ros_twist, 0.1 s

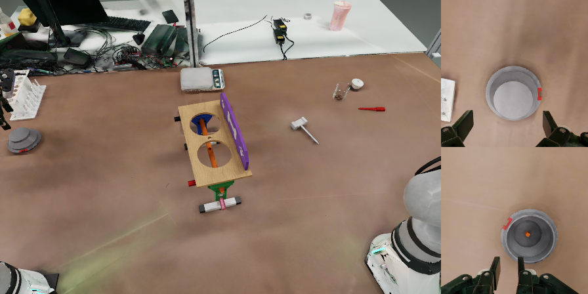R 311 -931 144, -2 0 -100, -98 -22 2, 26. L 578 688 121, -1 0 -100, -97 -24 1, 88. Camera -202 3 857, 62 -6 -79, -10 -99 0

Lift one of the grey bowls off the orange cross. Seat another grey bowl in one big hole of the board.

right_twist: {linear: {x: -0.005, y: -0.004, z: -0.030}, angular: {x: -0.02, y: 0.02, z: -0.02}}
right_gripper: {position: 0.026}
left_twist: {linear: {x: 0.001, y: 0.002, z: 0.004}, angular: {x: 0.00, y: 0.00, z: 0.00}}
left_gripper: {position: 0.088}
